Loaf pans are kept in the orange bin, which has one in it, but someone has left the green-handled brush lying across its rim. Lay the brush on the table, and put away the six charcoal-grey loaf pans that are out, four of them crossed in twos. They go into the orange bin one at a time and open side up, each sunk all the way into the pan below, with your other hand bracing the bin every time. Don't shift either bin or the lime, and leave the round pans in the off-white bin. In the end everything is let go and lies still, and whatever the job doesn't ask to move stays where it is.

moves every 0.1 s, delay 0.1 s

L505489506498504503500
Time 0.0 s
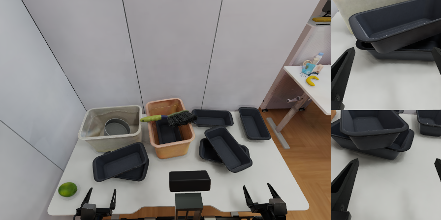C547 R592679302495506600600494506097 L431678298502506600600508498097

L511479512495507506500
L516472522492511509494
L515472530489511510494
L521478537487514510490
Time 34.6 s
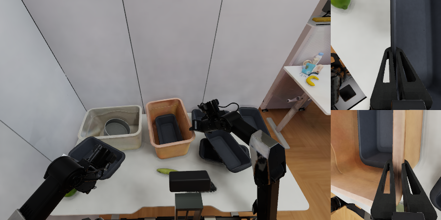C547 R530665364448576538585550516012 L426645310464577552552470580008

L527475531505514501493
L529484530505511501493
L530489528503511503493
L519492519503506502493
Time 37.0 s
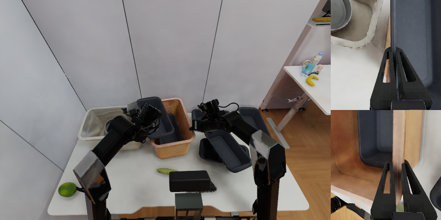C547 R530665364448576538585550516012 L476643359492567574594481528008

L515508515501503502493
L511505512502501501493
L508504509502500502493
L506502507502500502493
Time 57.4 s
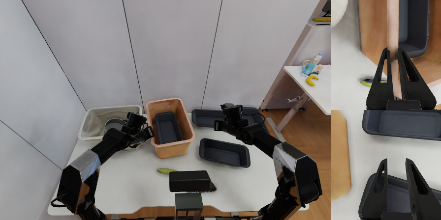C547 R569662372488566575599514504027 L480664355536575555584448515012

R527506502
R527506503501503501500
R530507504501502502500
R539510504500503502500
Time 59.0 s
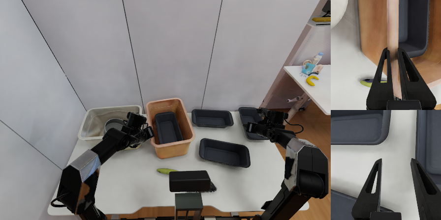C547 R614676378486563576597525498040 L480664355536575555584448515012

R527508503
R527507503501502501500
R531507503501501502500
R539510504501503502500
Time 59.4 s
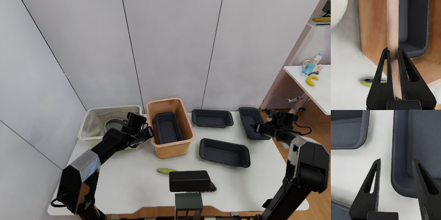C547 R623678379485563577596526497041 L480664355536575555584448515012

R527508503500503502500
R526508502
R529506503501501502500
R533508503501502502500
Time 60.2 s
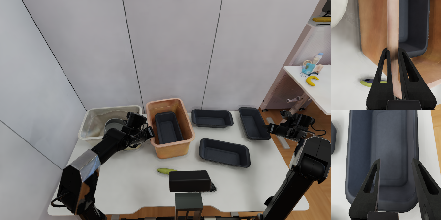C547 R642685382486562577595531493041 L480664355536575555584448515012

R512502501
R510501501
R510501501
R510502500501500501500
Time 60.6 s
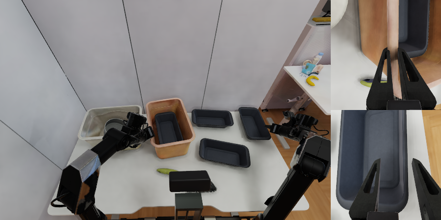C547 R645686383486562577595531493041 L480664355536575555584448515012

R510502500
R508502500
R505500500
R503499500
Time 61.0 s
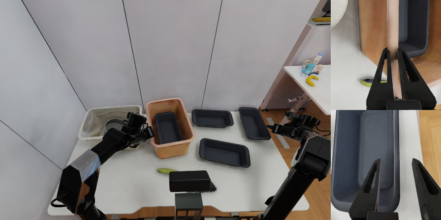C547 R648687383485562577595532493041 L480664355536575555584448515012

R502498500
R502499500
hold
hold
hold
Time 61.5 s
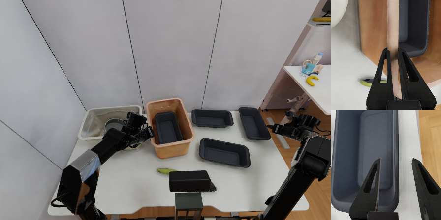C547 R648687383485562577595532493041 L480664355536575555584448515012

hold
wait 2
R499505503
R498509506
R496514508500500500492
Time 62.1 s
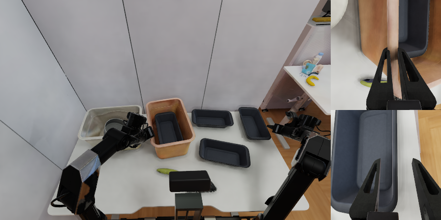C547 R649687384486561578595531493041 L480664355536575555584448515012

R494516508499500501492
R494514508
R496511507
R497508505
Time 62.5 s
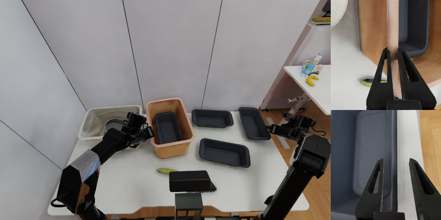C547 R647692386485561578595532493033 L480664355536575555584448515012

R497508504
R497508505
R497508505
R496508505
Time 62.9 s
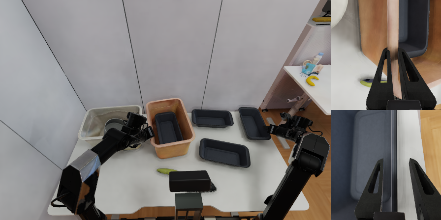C547 R647694388485561578595532493033 L480664355536575555584448515012

R497505503500500500467
R498503501500500500467
R498501500500500500482
R499502500499500500494
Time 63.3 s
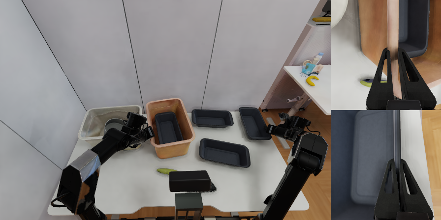C547 R646695389485561578594532494007 L480664355536575555584448515012

R499502500499500500494
R499501500500501500494
R499502500
hold
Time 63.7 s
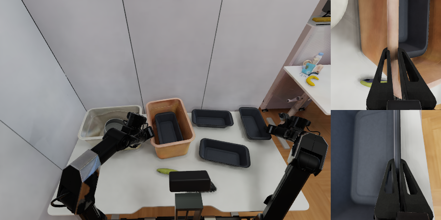C547 R646695389485561578594532493007 L480664355536575555584448515012

hold
hold
R490489499500499499494
R481477498
R468462497500498499494
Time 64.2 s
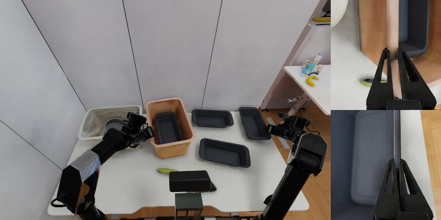C547 R644694388486563577595531492007 L480664355536575555584448515012

R462450497502498497494
R458443498505497496494
R455444498505497497494
R453451497503497498494
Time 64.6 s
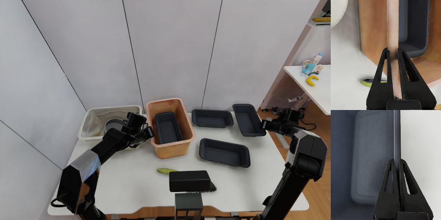C547 R628679386486564576596528493007 L480664355536575555584448515012

R451454497503496497494
R450454497504496497494
R448455496505496498494
R454461497505496499494
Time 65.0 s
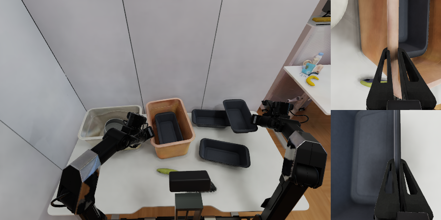C547 R610666384487565575597524496007 L480664355536575555584448515012

R460467497504496499494
R465471497504497499494
R477477498504497500494
R476476498504497500494
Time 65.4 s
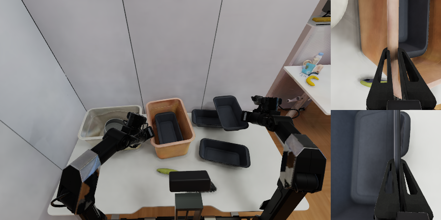C547 R596658382484564575597523501007 L480664355536575555584448515012

R472475498504498500494
R463472497504497500494
R475477497504497501494
R476477497505497501494
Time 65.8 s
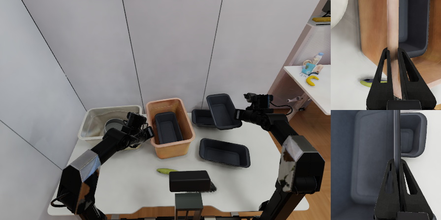C547 R585653381483564575597522503007 L480664355536575555584448515012

R472477497504499501494
R462473496504497501494
R473478497505497501494
R475481498504497501494
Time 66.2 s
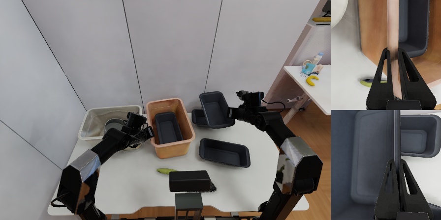C547 R574648379482563575598521505007 L480664355536575555584448515012

R471481497504498500494
R462477497505497501494
R473481497504497502494
R474483498504497501494
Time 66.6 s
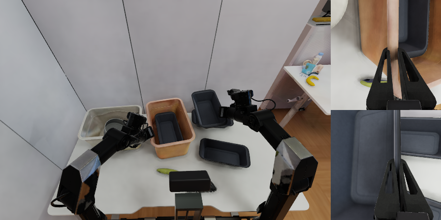C547 R564644378480562576597521509007 L480664355536575555584448515012

R470484498504498501494
R460483497504496502494
R472485497503497502494
R474488498503498501494
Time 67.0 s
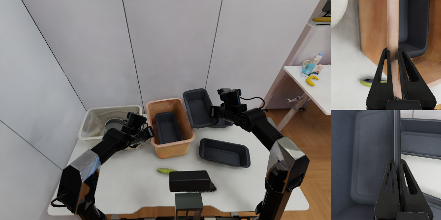C547 R552642377479561576597520511007 L480664355536575555584448515012

R469489498503499500494
R460490498503497501494
R471491498503497502494
R475496499503498501494
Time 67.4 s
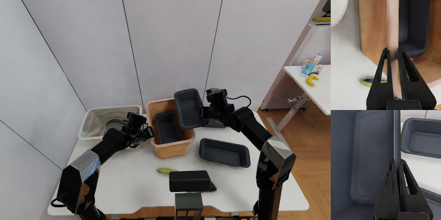C547 R541641376479561576598517513007 L480664355536575555584448515012

R473499500503499500494
R469501500502498500494
R473500500
R481500501501499500494
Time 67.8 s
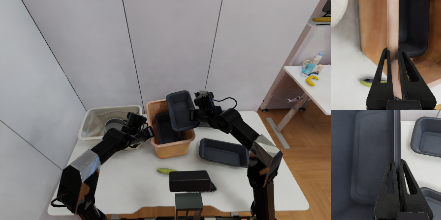C547 R531645376480561576598514514007 L480664355536575555584448515012

R487499501
R490499501502499501494
R492497501
R493496501502500501494
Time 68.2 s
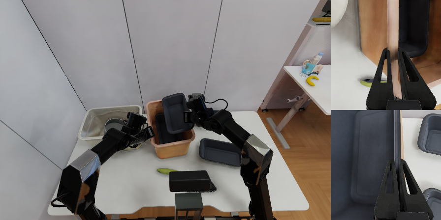C547 R527648376481562576598512515007 L480664355536575555584448515012

R494496501
R494496501
R494496501501500502494
R495495501
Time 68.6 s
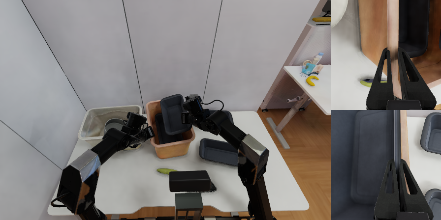C547 R525649376482563576598511515007 L480664355536575555584448515012

R497493501
R500491500502500502494
R501490500503501502494
R501490500502501502494
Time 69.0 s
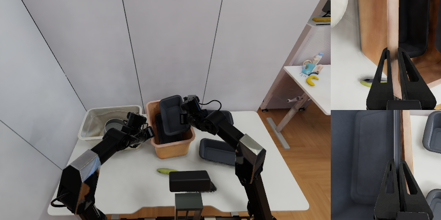C547 R524651376482563575598509515007 L480664355536575555584448515012

R500489500502500503494
R500492500502500503494
R500496500
hold
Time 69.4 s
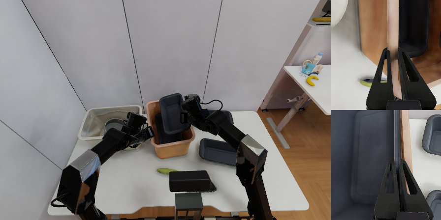C547 R524648376481561577598511515007 L480664355536575555584448515012

hold
hold
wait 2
R494511500499500498494
R487520500498499496494
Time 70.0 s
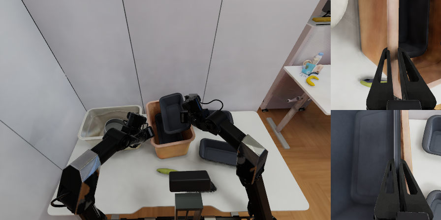C547 R524648376481561577598512515007 L480664355536575555584448515012

R484531500495499494494
R486536501494500494494
R491530502495501494494
R491523500497501495494
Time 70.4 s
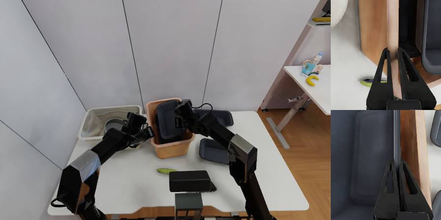C547 R519661376486568572599505514007 L480664355536575555584448515012

R491517500499500497494
R491514499499500497494
R493512500499500497494
R494510500
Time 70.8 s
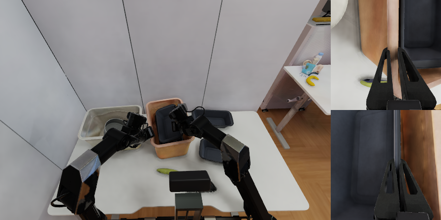C547 R516667376489570571599502514007 L480664355536575555584448515012

R497506499
R498504499501500498494
R499503499
R498505500500500498494
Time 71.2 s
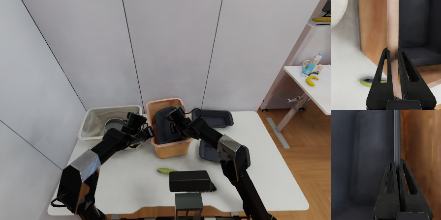C547 R515669376490570571599500514007 L480664355536575555584448515012

R499506500
R498506500500500498494
R499504499500500498515
R499501499500500499515
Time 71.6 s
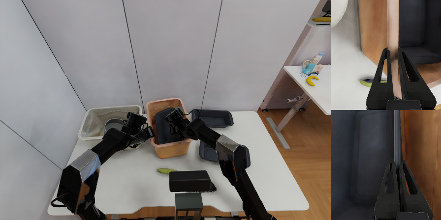C547 R515671376491570571599498514015 L480664355536575555584448515012

R499500499500499499511
R499502499
R500503499
R500503499
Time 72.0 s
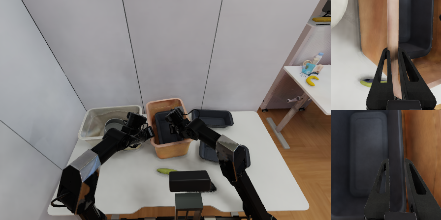C547 R514670376491570571599499514021 L480664355536575555584448515012

R500503499
R500502499
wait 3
R503487496500495501500
R505473492500490502500
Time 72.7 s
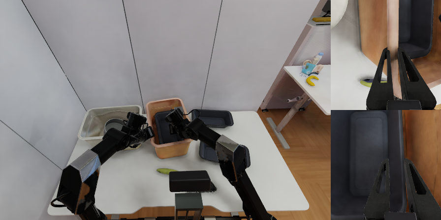C547 R514671375489571570598497518021 L480664355536575555584448515012

R515460489501487504500
R524457490502485504500
R534469491501485504500
R538482493501486504500
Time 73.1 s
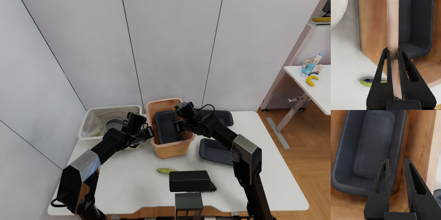C547 R521656370467569564590502544021 L480664355536575555584448515012

R533493496500492502500
R533499497500493502500
R534505496500489502500
R538506497499491502500
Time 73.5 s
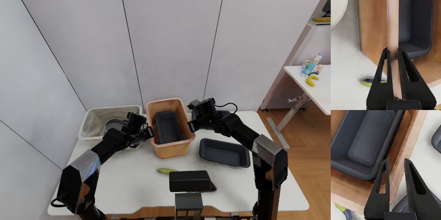C547 R531656368456569558582505557021 L480664355536575555584448515012

R538507497500492503507
R538511497500491502507
R540515497499492502500
R539516498500492502505
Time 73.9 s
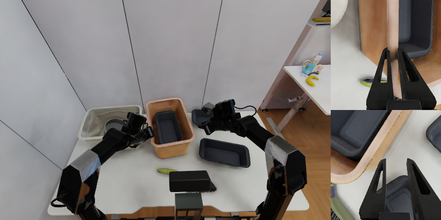C547 R546660366443567549570508571029 L480664355536575555584448515012

R538518498500491502505
R537518497499491502500
R525512499499497501500
R525514499498497501505
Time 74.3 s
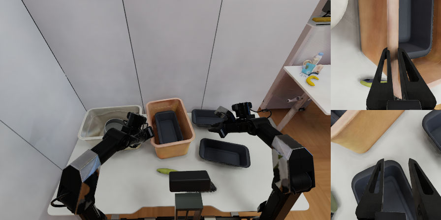C547 R557665366438565544563508578032 L480664355536575555584448515012

R527517496499491502505
R537522498498492502500
R524515500497497501500
R523513500497497502505
